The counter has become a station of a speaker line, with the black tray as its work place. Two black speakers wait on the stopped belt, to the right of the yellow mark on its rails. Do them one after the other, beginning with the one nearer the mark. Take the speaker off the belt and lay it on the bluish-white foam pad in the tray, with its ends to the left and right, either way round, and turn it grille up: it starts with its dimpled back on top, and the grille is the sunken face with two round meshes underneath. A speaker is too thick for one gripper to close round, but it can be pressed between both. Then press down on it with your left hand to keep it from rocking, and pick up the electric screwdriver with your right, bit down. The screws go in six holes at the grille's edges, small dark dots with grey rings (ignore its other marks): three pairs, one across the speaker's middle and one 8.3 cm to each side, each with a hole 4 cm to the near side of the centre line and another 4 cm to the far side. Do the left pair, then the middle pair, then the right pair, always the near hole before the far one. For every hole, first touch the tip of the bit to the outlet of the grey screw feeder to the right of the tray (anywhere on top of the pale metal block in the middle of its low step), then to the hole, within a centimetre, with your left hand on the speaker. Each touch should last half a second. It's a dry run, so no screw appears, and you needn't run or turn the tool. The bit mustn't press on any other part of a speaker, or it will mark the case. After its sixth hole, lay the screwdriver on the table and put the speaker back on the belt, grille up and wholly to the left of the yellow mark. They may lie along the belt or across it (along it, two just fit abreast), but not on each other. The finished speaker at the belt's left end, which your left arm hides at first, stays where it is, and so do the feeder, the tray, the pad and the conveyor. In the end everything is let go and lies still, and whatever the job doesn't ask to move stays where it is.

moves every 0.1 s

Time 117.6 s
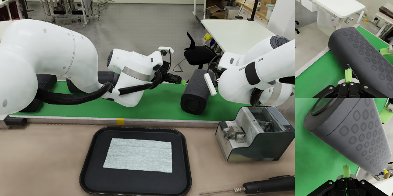C538 R573623420487581558467442574000e595514290 L541623435584546527548458423000e427553329

R497524506 L503522504
R498523505 L502524503
R495510507 L503510503
R496496504 L504494500
R496497501 L504498498
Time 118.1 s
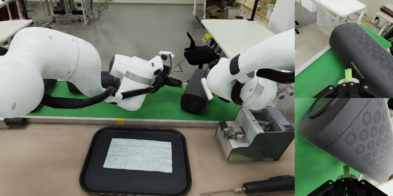C538 R571629421487580558467441574000e591516295 L543628435585545528548458423000e428556331

R495501502 L503503498
R494501503 L503501499
R496501504 L504500500
R495501504 L504501499
R493500504 L504501500
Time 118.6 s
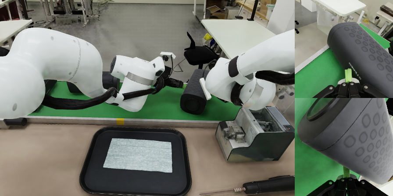C538 R570629422487581558467442574000e590516295 L544629435585546528548458423000e429557330

R491500505 L504501499
R490500505 L505501499
R489500506 L506501498
R500500500 L500500500
L500500500
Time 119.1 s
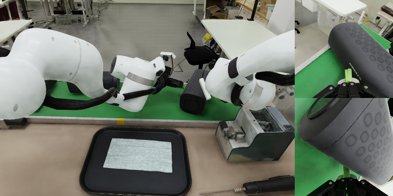C538 R570629422487581558467442574000e590516295 L544629435584546528548458423000e429557330

R505500497
R504499498
R502500499
hold
hold
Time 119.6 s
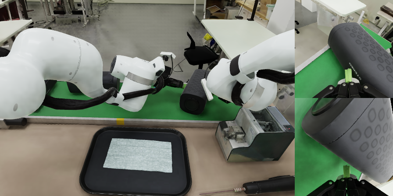C538 R571629421487581558467442574000e591516294 L544629435584546528548458423000e429557330

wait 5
R499499501 L498501500
R498499502 L496502501500499500500
R498500502 L496502501
L497500501
L497499502
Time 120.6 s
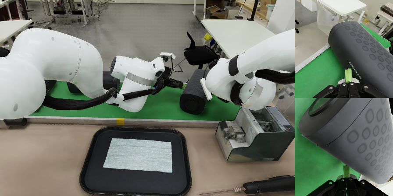C538 R571629422487581558466442574000e591516295 L543629435584546528548458423000e429557330

L497499502
hold
hold
hold
R498499500 L501500500
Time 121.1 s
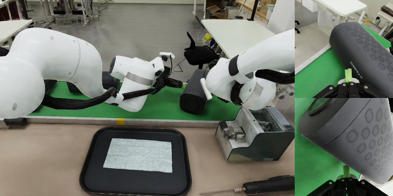C538 R571629422487581558467442574000e591516295 L543629435584546529549458423000e428557330

R497499501 L502500499
R495500502 L503500499
R496501502 L503501499
R494500503 L503501499
R492500504 L504501499
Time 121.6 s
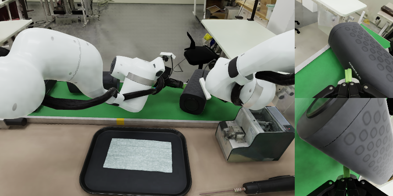C538 R570629422487581558467442574000e590516295 L543629435584546529549458423000e429557330

R491500504 L505500498
R489500505 L506500498
R488500505 L507500497
R487500505 L508500497
R487497505 L508498496
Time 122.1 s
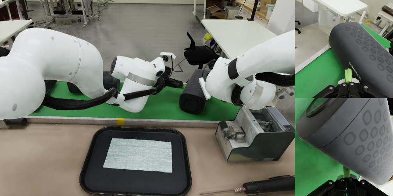C538 R570629422488581557467442574000e590516295 L543629435584546529549459424000e429556330

R487494505 L509495496
R483486501499500501500 L506487492497502500500
R480478496497501502500 L503480487495503501500
R476473485494502504500 L499475477492505502500
R474473479492502505500 L497476471490505503500
